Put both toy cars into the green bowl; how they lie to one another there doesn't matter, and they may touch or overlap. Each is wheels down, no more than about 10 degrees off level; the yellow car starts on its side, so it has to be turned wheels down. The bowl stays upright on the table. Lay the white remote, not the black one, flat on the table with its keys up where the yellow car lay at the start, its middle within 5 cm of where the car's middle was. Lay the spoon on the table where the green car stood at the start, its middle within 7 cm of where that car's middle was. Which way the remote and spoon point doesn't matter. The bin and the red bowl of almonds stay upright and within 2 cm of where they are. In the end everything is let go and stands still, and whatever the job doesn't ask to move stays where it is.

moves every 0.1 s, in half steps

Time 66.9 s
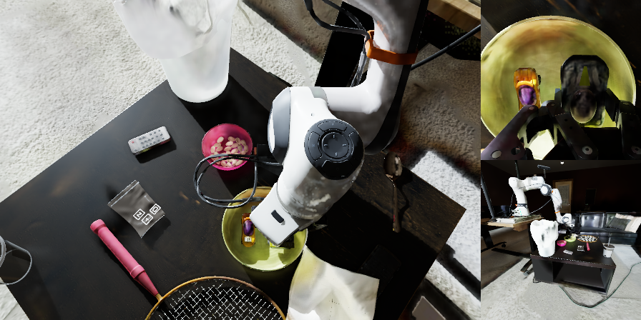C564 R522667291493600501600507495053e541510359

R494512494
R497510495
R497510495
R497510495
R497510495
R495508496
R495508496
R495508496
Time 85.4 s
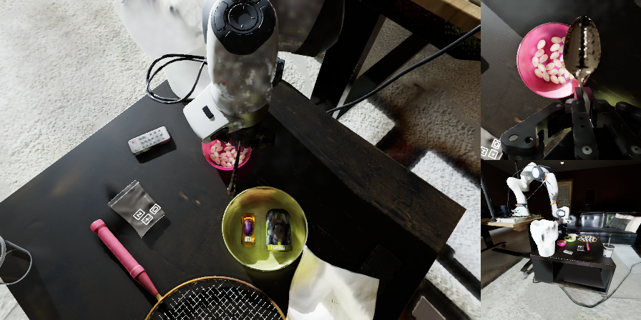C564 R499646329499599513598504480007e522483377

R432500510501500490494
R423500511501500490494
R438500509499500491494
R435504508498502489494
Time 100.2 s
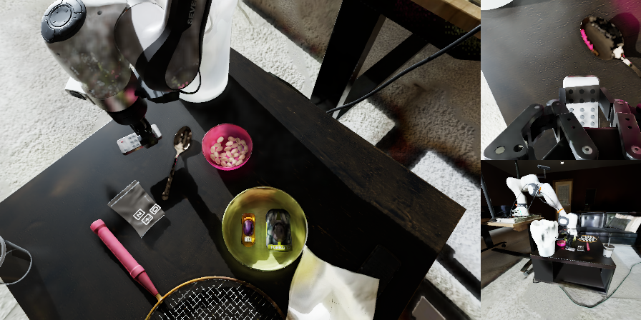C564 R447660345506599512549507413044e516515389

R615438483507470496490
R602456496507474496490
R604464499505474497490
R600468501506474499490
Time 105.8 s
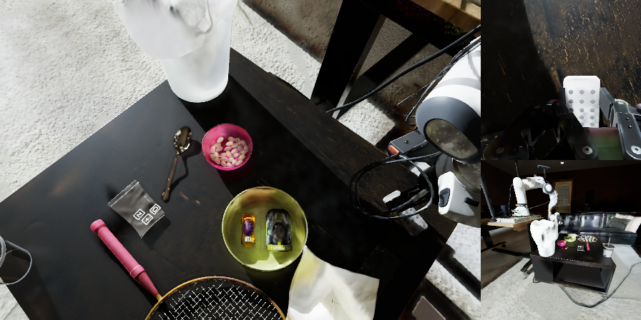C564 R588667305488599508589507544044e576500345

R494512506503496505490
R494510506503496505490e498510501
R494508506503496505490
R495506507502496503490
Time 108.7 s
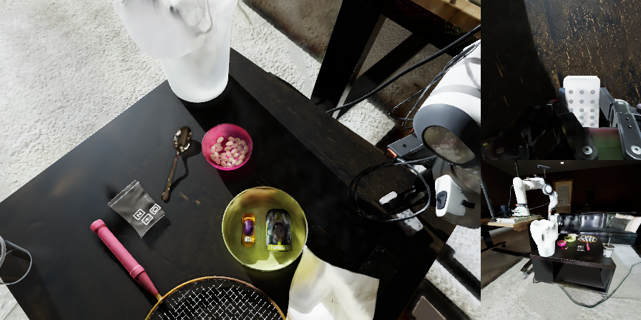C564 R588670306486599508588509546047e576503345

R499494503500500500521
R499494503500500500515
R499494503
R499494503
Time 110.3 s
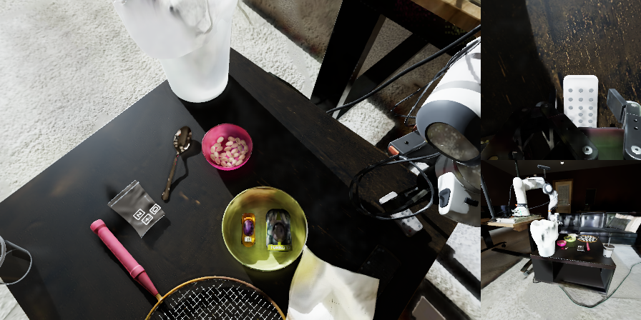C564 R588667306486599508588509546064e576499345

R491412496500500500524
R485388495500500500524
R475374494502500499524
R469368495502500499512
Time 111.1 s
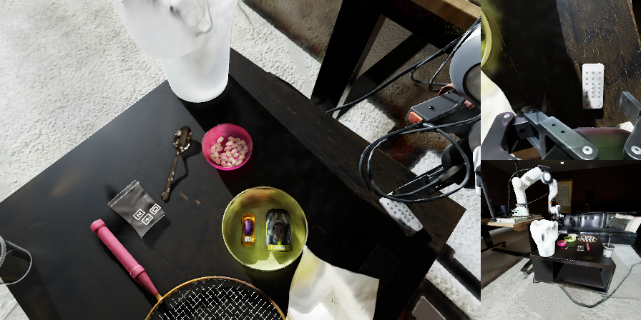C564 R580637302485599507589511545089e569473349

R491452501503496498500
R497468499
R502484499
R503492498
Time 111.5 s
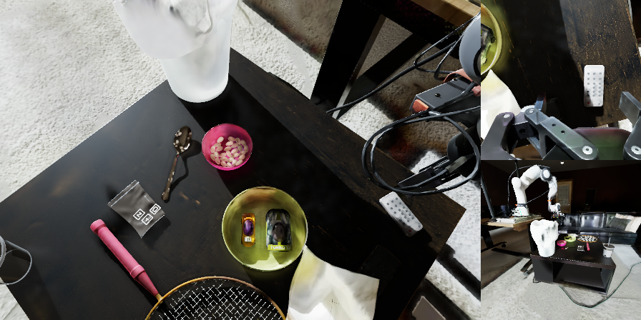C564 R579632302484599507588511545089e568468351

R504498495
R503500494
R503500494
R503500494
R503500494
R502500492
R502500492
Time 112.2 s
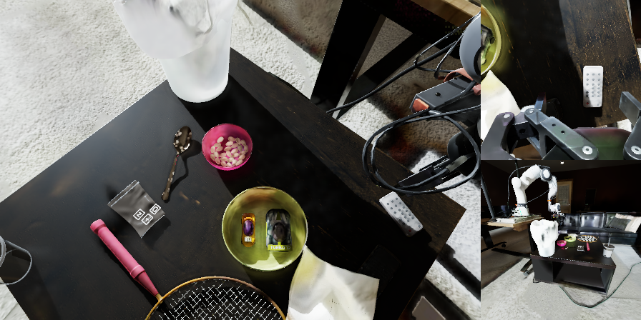C564 R579632303485599507588510546089e568467351

R502500492
R502500492
R502500492
R502500492
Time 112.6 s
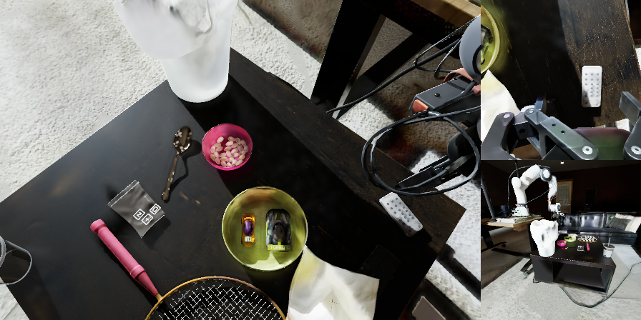C564 R579632303486599508588509546089e568467351

R500500493
R500502493
R499502494
R500502496
R500502496
R500502496
R500502496
R499504498
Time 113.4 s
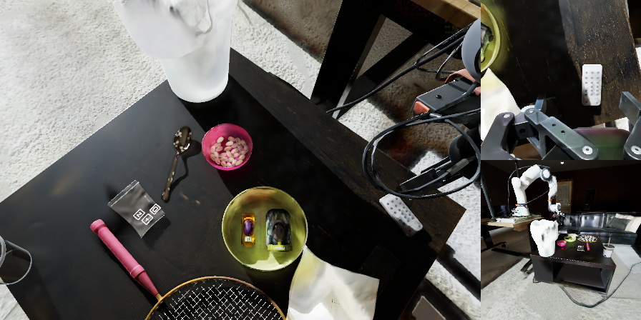C564 R580631302486599508588509546089e568467351

hold
R500504500
R500504500
R500504500
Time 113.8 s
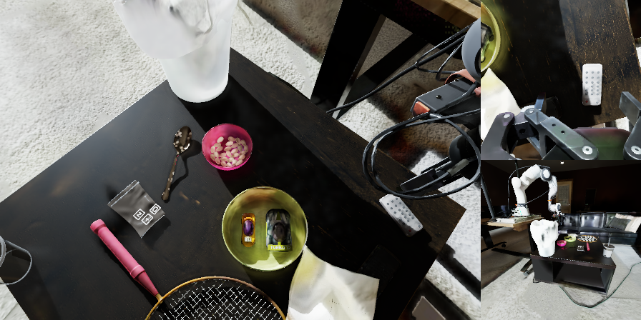C564 R579631302486599508588509546089e568467351

R500504500
R500504500
R500504500
R500504500
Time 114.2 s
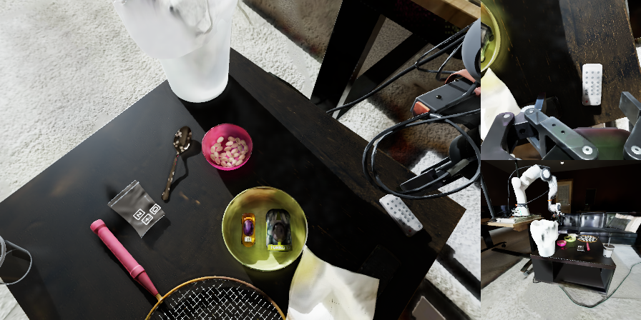C564 R579631302486599508588509546089e568467351

R500504500
R500504500
R500504500
R500504500
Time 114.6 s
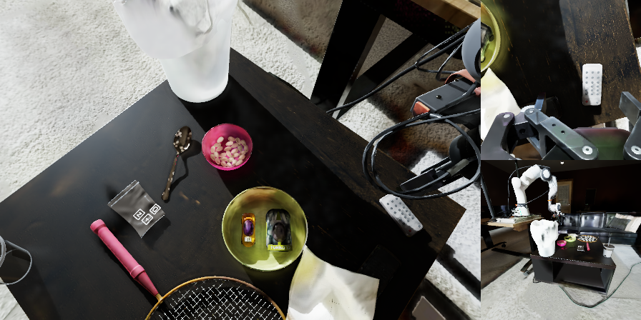C564 R579631302486599508588509546089e568467351

R500504500
R500504500
R500504500
done
